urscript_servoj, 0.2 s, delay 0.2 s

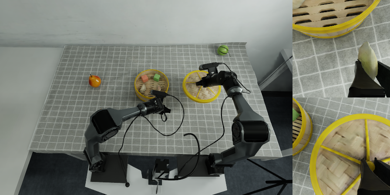R joints 0 93 -72 10 44 -19, 406 -265 160, 47 13 -88, 26 -97 0, 15. L joints -55 109 -74 20 45 -53, 281 -12 60, 33 -8 -94, -24 -97 0, 24. Camera -114 32 942, 47 2 -88, 3 -100 -1
servoj([-0.0040, 1.6235, -1.2505, 0.1793, 0.7759, -0.3334]) # right
rq_move(218) # right
servoj([-0.9517, 1.8974, -1.2925, 0.3441, 0.7894, -0.9330]) # left
rq_move(193) # left

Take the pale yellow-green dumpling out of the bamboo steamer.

rq_move(255) # right
servoj([-0.9536, 1.9406, -1.2437, 0.3828, 0.7018, -0.9756]) # left
rq_move(220) # left
